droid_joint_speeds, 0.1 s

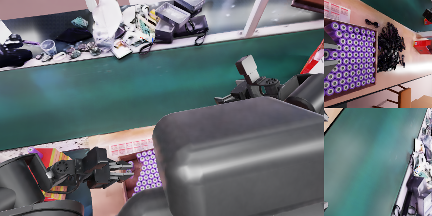R joints 2 -46 5 -127 -48 61 0, 433 -227 153, 61 36 -71, 51 -86 -1, 107. L joints 10 85 -37 -128 28 -1 -28, 213 153 132, 4 -79 -61, -100 -5 1, 18. Camera 16 78 852, 48 -9 -87, -18 -98 0

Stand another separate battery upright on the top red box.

[0.00, 0.00, 0.00, 0.00, 0.00, 0.00, 0.00, 0.00, -0.03, 0.09, 0.03, -0.01, 0.05, -0.03, -0.10, 0.90]
